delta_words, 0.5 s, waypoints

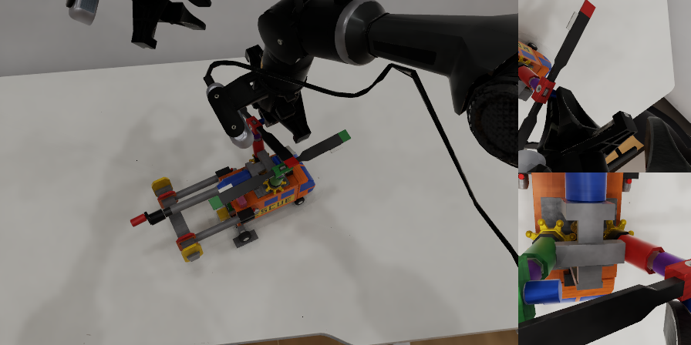R 16 542 422, -10 97 22, -47 -24 85, 8. L -80 392 471, 49 81 32, 22 -47 85, 24. Camera 718, 0 86 51, 100 0 0

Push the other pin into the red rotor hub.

R left 2 near 1 tipaway 0 close 8 L down 1 tipaway 0 close 1
